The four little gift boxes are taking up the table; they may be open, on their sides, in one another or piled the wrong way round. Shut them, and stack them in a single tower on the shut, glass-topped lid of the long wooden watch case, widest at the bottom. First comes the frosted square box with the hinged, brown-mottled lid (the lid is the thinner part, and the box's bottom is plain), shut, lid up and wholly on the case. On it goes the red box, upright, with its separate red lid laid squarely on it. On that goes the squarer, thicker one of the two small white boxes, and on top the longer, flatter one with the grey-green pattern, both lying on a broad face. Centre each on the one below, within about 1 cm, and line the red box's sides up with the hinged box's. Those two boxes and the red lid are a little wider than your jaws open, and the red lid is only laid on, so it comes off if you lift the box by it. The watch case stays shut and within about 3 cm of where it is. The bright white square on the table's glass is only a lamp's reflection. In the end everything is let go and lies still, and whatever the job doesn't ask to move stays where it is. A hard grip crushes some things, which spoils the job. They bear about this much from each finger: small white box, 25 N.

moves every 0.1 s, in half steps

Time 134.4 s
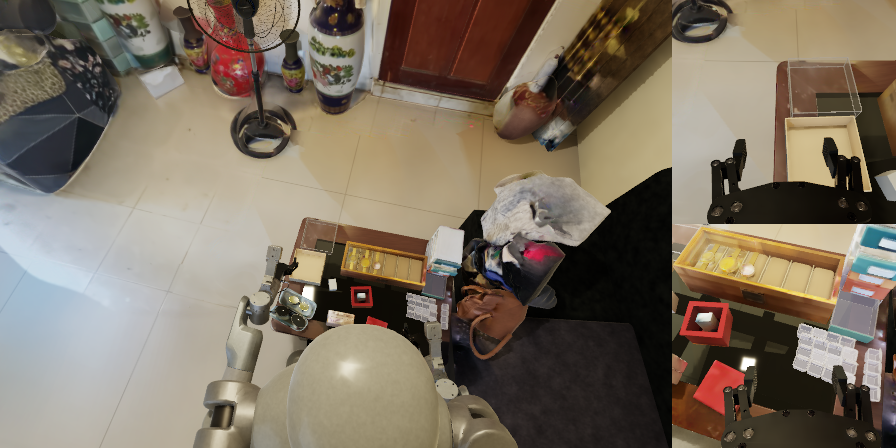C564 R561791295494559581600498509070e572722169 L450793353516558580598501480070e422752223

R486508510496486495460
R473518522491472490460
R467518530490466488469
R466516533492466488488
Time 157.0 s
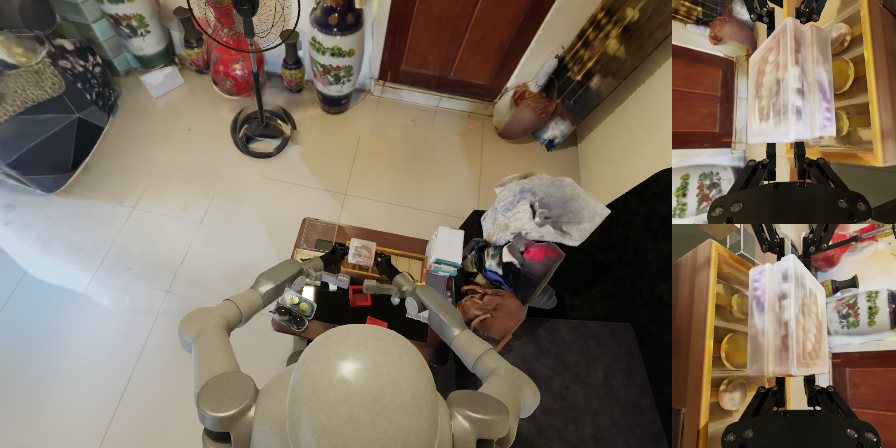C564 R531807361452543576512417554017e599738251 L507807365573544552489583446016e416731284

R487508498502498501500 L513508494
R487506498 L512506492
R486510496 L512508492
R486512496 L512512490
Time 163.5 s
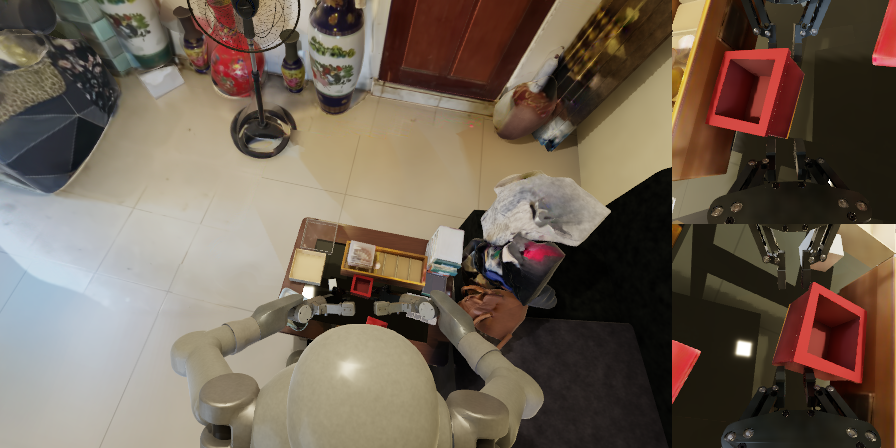C564 R529830329431565533498453588017e601737251 L508830328567564536503547412016e410738271

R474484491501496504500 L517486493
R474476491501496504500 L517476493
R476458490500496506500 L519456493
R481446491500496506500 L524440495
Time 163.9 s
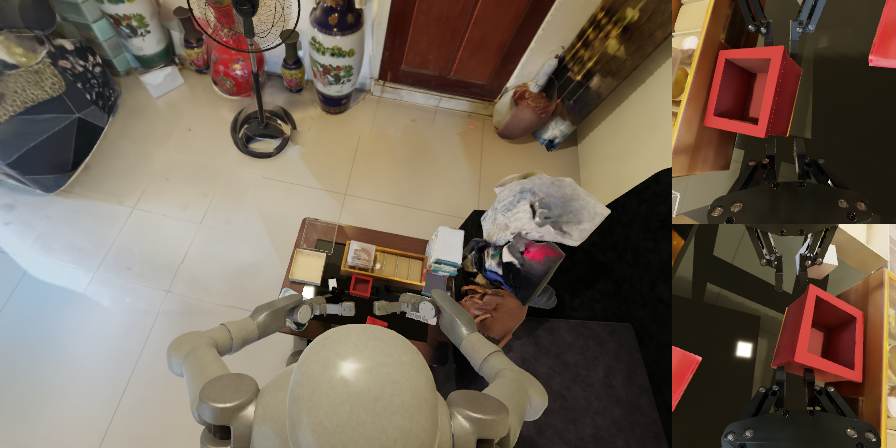C564 R528826328431565532498453588017e603736250 L507827327566566536502546411016e408737270

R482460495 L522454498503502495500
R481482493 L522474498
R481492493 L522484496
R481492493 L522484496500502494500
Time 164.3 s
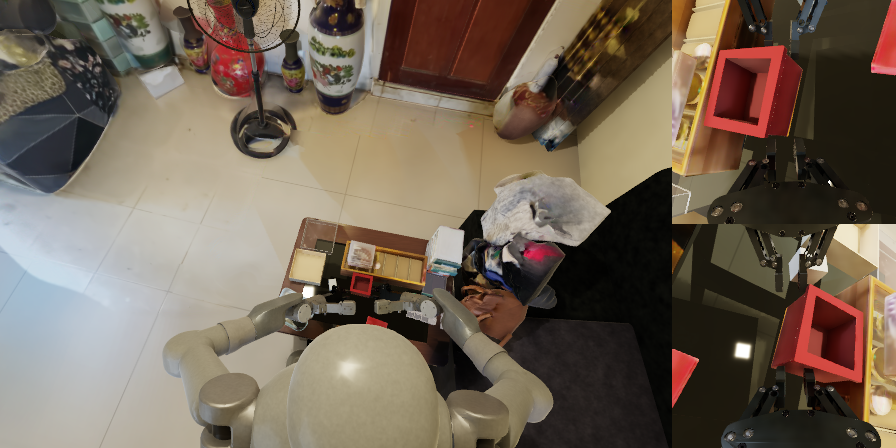C564 R529823328431564532498453588017e604735249 L507824327566566536503547412016e406736271

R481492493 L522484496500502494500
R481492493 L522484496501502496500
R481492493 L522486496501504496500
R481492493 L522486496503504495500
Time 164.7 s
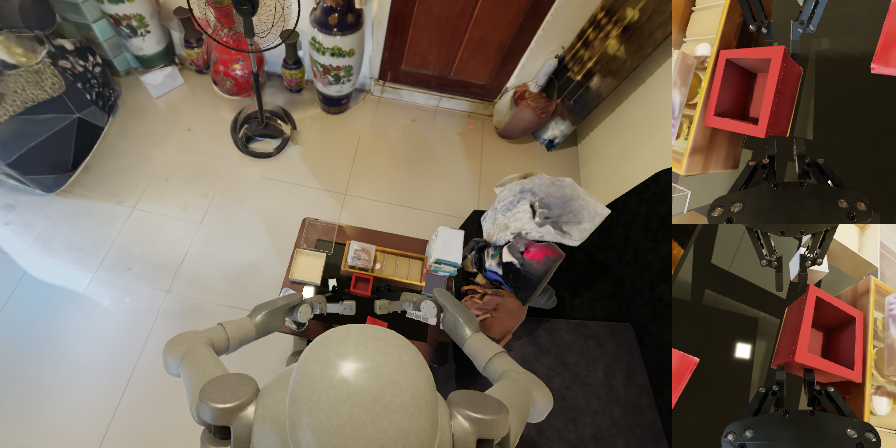C564 R529823328431564532498453588017e604735249 L507824327566566536503546411016e406736270

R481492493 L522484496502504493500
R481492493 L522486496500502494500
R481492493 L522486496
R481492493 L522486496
